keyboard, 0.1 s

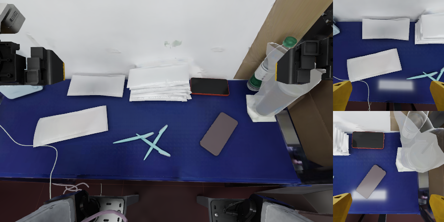R 283 243 206, 1 89 46, 100 0 -4, 94. L -275 244 211, 0 88 47, 100 0 1, 94. Camera 544, -1 89 45, 100 1 0

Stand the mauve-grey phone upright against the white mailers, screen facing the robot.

R> a5 f12 s1 k2 e2 j1
